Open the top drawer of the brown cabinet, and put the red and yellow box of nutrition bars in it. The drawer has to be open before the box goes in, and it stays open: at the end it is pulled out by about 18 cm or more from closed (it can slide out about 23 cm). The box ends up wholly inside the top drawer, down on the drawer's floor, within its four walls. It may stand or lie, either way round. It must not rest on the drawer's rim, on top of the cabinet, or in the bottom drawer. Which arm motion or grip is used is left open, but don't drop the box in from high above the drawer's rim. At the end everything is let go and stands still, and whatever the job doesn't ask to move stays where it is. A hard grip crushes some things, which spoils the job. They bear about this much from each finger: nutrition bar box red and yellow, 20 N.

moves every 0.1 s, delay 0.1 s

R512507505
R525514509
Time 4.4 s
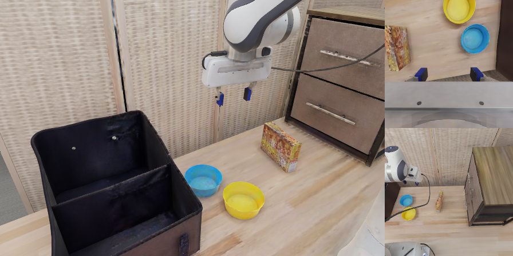C531 R528582427498600503592501540080e595477339

R533519513499500500500
R540522516500500500492
R542523518500500499493
R540521517
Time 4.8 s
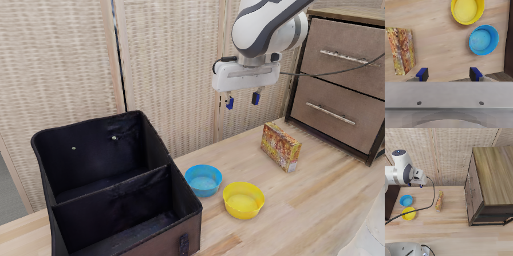C531 R537587430498600502592501538076e595477340

R540521516500499499495
R540522517500499499495
R538521516
R539522517501498499495
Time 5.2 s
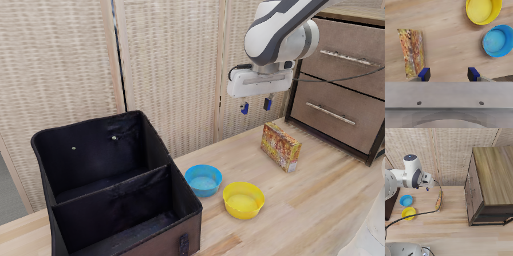C531 R550594435498600501593501537070e595477343

R540522517
R539521516501499499500
R540522517
R539521516
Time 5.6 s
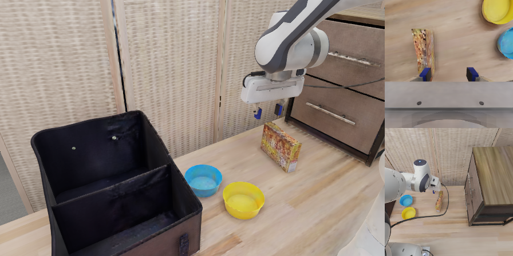C531 R561600439499600501593501536066e595478347

R536520515500498499500
R528516512
R520515510500498499494
R514515509500499500494
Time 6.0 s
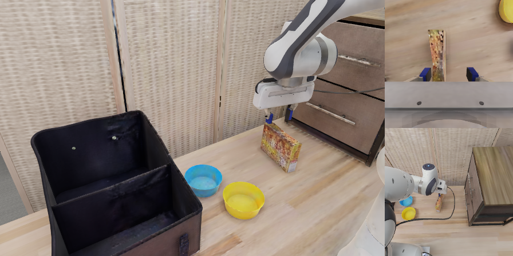C531 R570606442500600500593500536064e594479352

R511514508
R509513508
R508511508
R507510508
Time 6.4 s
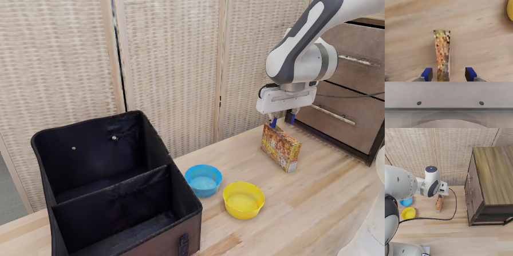C531 R573610443500600499593500537061e593480355

R507509508
R507508508
R507508508
R505505507
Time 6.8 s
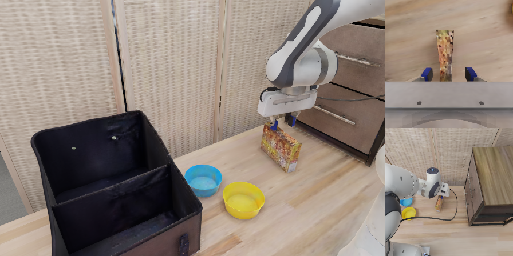C531 R575612443500600499593500537061e592480357

R503503507
R502501506
R502499506
R502499506
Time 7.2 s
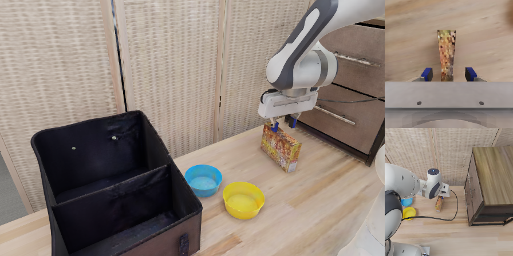C531 R575613443500600499593500537061e592481358

R502499506
R502499506
R502499506
R502499506
R502499506
R501499505
R500500503
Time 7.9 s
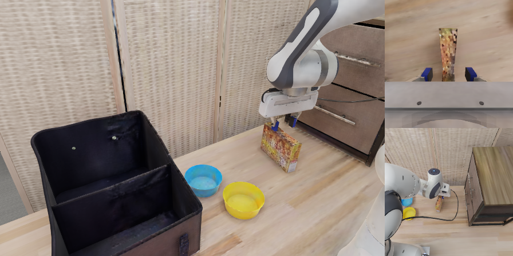C531 R576613444500600500593500537061e592481358

hold
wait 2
R499515501500500500495
R499530501500500500495
R499538500500500499495
